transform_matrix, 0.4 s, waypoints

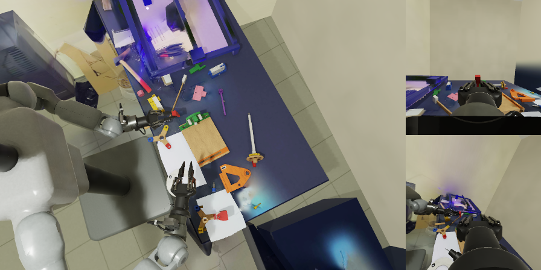R 461 -152 340, 46 87 -20, 85 -36 38, 29. L 484 112 164, 99 -13 2, -13 -99 6, 20. Camera 461 -308 1344, 9 23 -97, 93 -36 0
right matrix: -0.256 0.851 0.458 0.461 0.341 -0.363 0.867 -0.152 0.904 0.378 -0.197 0.340; gripper: 0.029
left matrix: -0.013 -0.133 0.991 0.484 0.059 -0.990 -0.132 0.112 0.998 0.056 0.021 0.164; gripper: 0.020

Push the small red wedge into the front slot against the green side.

right matrix: -0.255 0.851 0.459 0.461 0.341 -0.365 0.866 -0.152 0.905 0.377 -0.198 0.340; gripper: 0.030
left matrix: 0.206 0.064 0.976 0.494 0.037 -0.998 0.058 0.085 0.978 0.024 -0.208 0.088; gripper: 0.000
